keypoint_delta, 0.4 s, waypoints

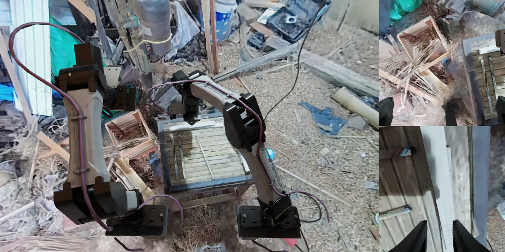R 3 798 529, 0 100 2, -2 -3 100, 22. L -227 554 434, 1 89 46, 100 0 -2, 90. Camera 869, -1 85 53, 100 1 0

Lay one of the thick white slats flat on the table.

R505509509506499490491501497
